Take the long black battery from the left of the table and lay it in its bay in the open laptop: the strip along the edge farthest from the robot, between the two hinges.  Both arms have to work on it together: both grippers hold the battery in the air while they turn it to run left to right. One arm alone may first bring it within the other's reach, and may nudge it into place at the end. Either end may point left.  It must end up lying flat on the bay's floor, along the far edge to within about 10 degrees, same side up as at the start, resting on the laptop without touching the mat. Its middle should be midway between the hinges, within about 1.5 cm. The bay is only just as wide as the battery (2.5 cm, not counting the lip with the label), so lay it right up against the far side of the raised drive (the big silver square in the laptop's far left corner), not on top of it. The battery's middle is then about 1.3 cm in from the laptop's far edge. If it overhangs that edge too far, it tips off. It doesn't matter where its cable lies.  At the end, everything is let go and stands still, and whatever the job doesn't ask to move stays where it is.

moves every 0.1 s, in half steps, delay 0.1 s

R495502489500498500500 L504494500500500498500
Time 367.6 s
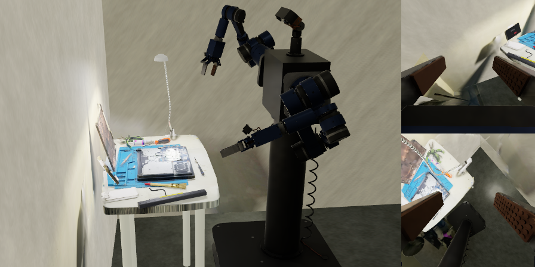C520 R508634824471596495559522578075 L515632564408540495510534594075

R488502481500496500500 L506490503498502496500
R480504460504490500500 L511484505499504492500
R470506440504486500500 L513476509499504488500
R464514422504482500500 L508482519500504480500
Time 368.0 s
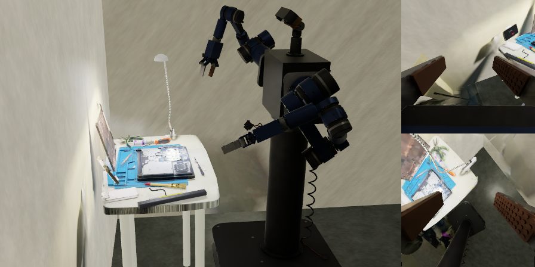C520 R505635817471595495554521581075 L516629564410543496512532594075

R460520409506478501500 L501492526505506476500
R460526405506476501500 L486508537507508475500
R460530403504476500500 L473520543511506475500
R462532403504478500500 L458538554515506477500
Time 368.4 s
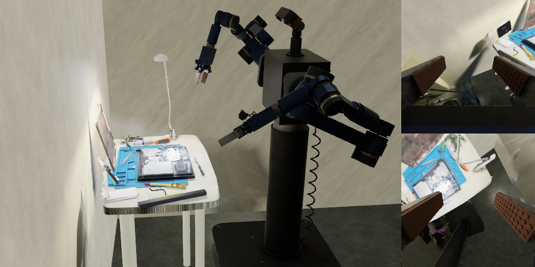C520 R497639796471595493539519590075 L514626571417555501518526595075

R463532401504478500500 L447554561519506478500
R463534401502476500500 L438568570520506486500
R463536401502476500500 L442588568522502486500
R463536401502478502500 L455604563524496486500
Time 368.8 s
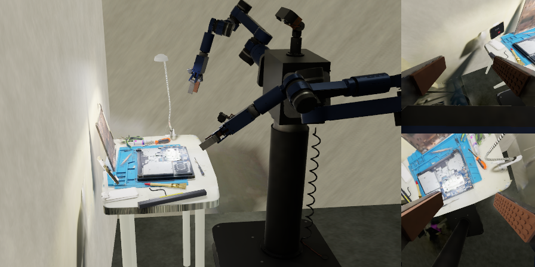C520 R489646775472595489524518596075 L500635582422562510521511597075

R463536401500478502500 L456598570523496492500
R463538401500478502500 L466596571521494494500
R463538401500480504500 L472590571519492494500
R463538401500480504500 L480584572517488494500
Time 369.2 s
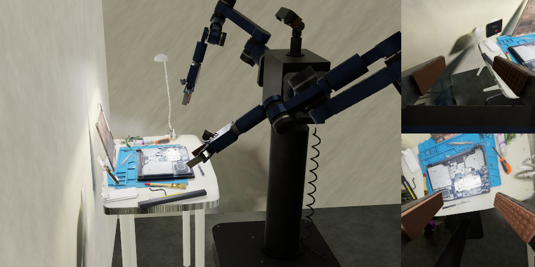C520 R481654754472595485508518598075 L490653594423562514516497599075

R461540401500480504500 L489586577519484490500
R461540401499482506500 L497578584517484490500
R461540401499482506500 L499570584513484489500
R459540401497482506500 L504566589511486487500
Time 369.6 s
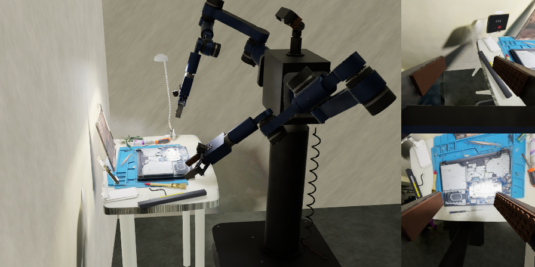C520 R473662733471594480493519598075 L487668607424565510501487599075

R458542403497484506500 L506562593509486487500
R458542403497484506500 L510556596504486486500
R456542403497482506500 L513552600502486486500
R454544406497484506500 L515546604499484488500
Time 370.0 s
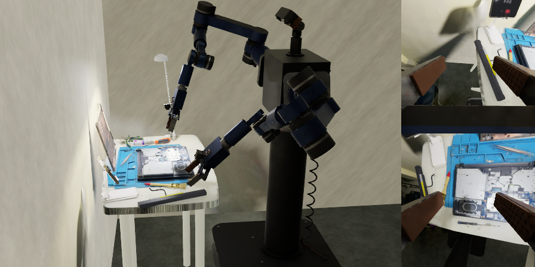C520 R465671711470592474479520596075 L488681622430572501486485598075

R452544408495486508500 L517542602495484487500
R451544414493486507500 L523534605491484489500
R448544422493486505500 L525528599489482493500
R454538441495490506500 L527522587490484495500
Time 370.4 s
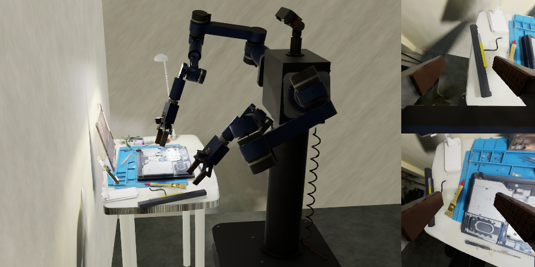C520 R456680692470590467467522592075 L491690639437577485470493595075

R461530455495494506500 L526518571492488497500
R469520472 L519512550494492497500
R477510485498500502500 L516508534496496498500
R484502496 L508504519
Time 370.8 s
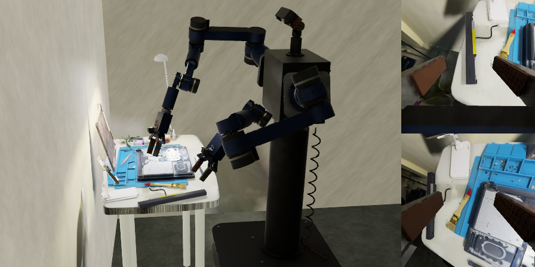C520 R450686683469588464462524589075 L496693651441577475462500592075

R490498503 L503502510
R490498503 L501502506
R490498503 L501502506
R489496505 L501500506
R489496505 L502500504
R494498501
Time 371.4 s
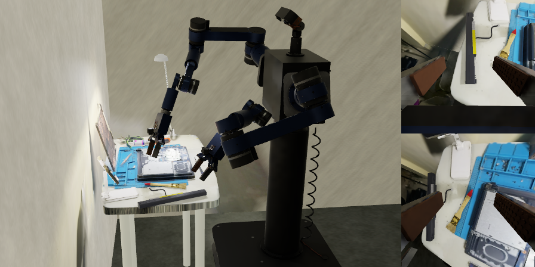C520 R449686682469588463462524589075 L496693651441577474461501592075

R496498502
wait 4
L498508502500500500494
L498516502500500500494
L498534500500498500488
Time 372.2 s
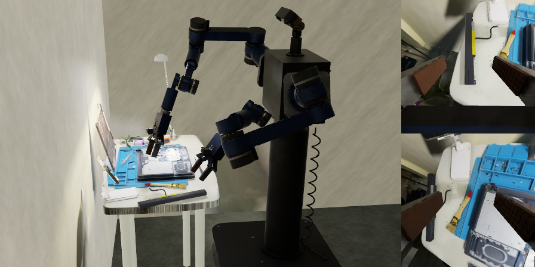C520 R449686682469588463462524589075 L495694651441576474461501592072

L496548500500498500492
L496552498500500498489
L496550498500500498493
L498540498500498500489
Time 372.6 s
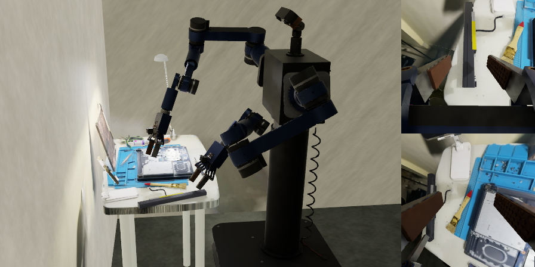C520 R449686682469588463462524589075 L494703651441576474460500592058

L502534498500498500493
L502522498500500500489
L500512498500500500493
L500506500500500500460
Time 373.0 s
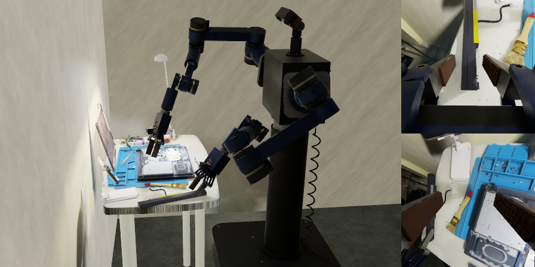C520 R449686682469588463462524589075 L494709651441576474460500591045

L500504500500500500460
L500502500500500500469
L500500500500500500476
L500500500500500500476
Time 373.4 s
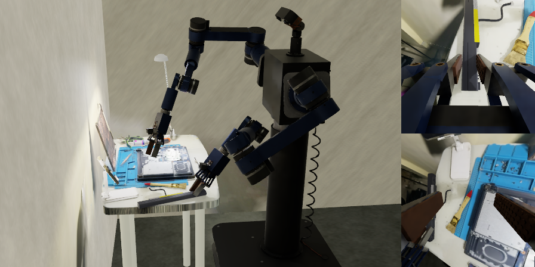C520 R449686682469588463462524589075 L494709651441576474460500592025

L500500500500500500476
L500492500
L500484500
L499466506
L499450510
L494444538
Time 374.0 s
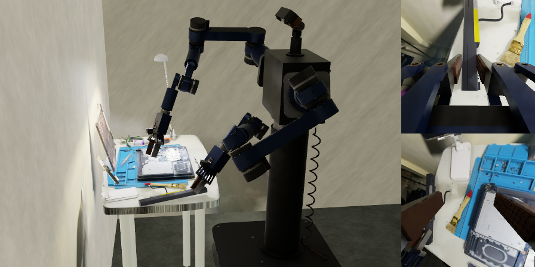C520 R449686682469588463462524589075 L495705652442577474460500591025

L491444561
L491460585
L491476598
L493486604
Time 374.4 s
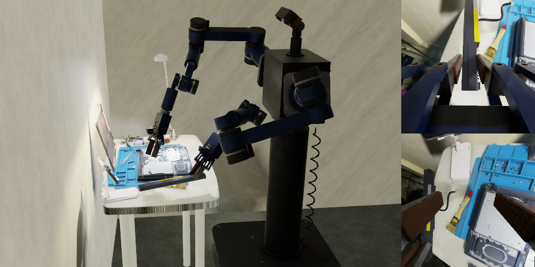C520 R449686682469588463462524589075 L493696665442577474459500591025

L493490604
L493494600
L494496594
L496496576
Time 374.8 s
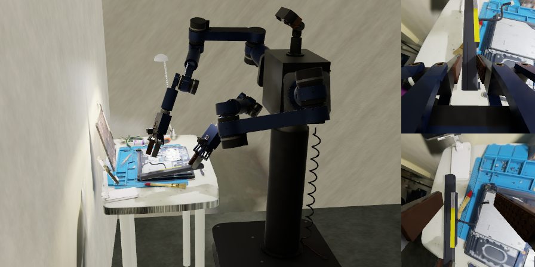C520 R449686682469588463462524589075 L491695686442577474459500591025

L497496562
L500498540
L499498524
L499500512
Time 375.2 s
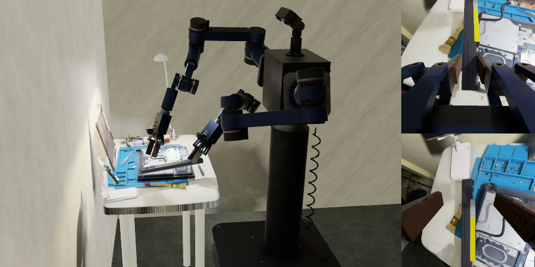C520 R449686682469588463462524589075 L491695697441577474460500591025

hold
hold
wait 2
R496508496500500500491
R493514493500498500491
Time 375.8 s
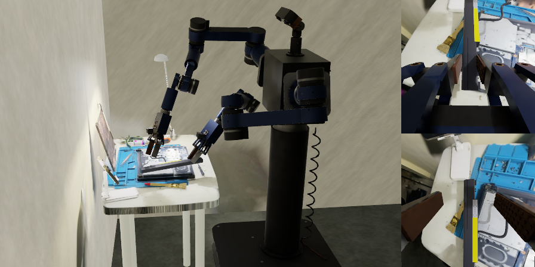C520 R448686682469588463462524589074 L490695698441577474460500592025

R487528489498498500485
R482538484498498498491
R483538486500498498487
R487534487500500500492
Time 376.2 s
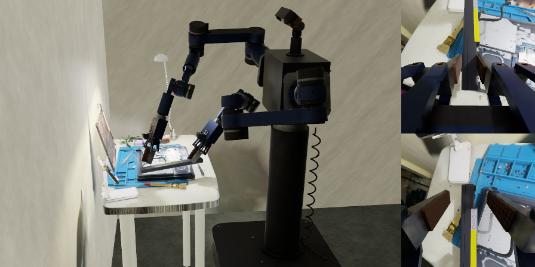C520 R444692680469587462461525589057 L490695698441577474460500592025

R493524491500500500487
R499514494500500500492
R498506496500500500460
R500502498500500500460
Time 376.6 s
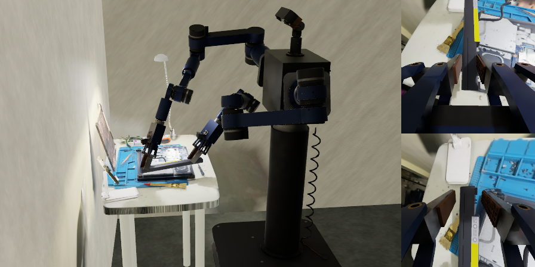C520 R443696678469587462461525589036 L490695698441577474460500592025

R500500500500500500469
R502500500500500498474
R502500500500500500474
R500500500500500500474
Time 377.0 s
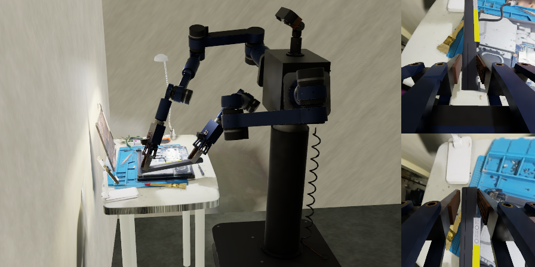C520 R443696678470587462460525588027 L491695698441577474460500592025

hold
hold
hold
hold
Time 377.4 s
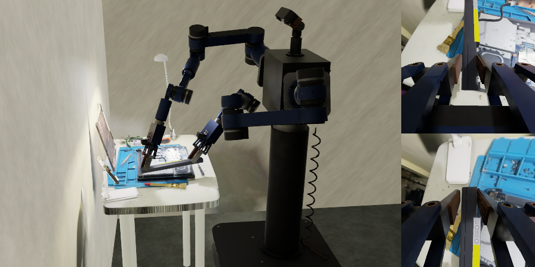C520 R443696678470587462461525588027 L491695698441577474460500592025

R493500507500504500490 L498500500500506498490
R488500517500510500490 L496500500500510498490
R478500536498522500490 L488498497498520500490
R466500551498530500490 L484500498498530500490
R458502572498540498490 L474500497498542498490
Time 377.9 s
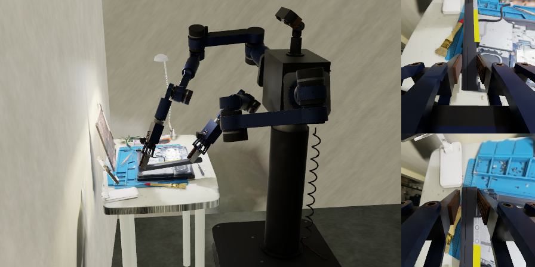C520 R440696683466587465471526592027 L489694698439577480471501596025

R452502585498548500490 L468500497496550498490
R456502590498552500490 L460500494496552500490
R460502592498552500490 L457502491496552500490
R466504593496554500490 L451502491496554502490
